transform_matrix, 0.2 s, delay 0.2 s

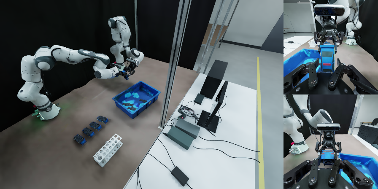R 394 180 295, -1 91 -42, 100 0 0, 49. L 393 198 255, 0 -94 -35, -100 -1 1, 69. Camera 1220 -664 1020, -43 61 -67, 82 58 0
right matrix: 0.002 1.000 -0.005 0.394 0.416 0.004 0.909 0.180 0.909 -0.004 -0.416 0.295; gripper: 0.049
left matrix: 0.013 -1.000 0.004 0.393 -0.348 -0.008 -0.938 0.198 0.938 0.011 -0.348 0.255; gripper: 0.069

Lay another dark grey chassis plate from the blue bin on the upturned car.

right matrix: 0.079 0.997 -0.008 0.391 0.418 -0.026 0.908 0.178 0.905 -0.075 -0.418 0.293; gripper: 0.009
left matrix: -0.094 -0.982 -0.165 0.431 -0.493 0.191 -0.849 0.233 0.865 0.001 -0.502 0.271; gripper: 0.070
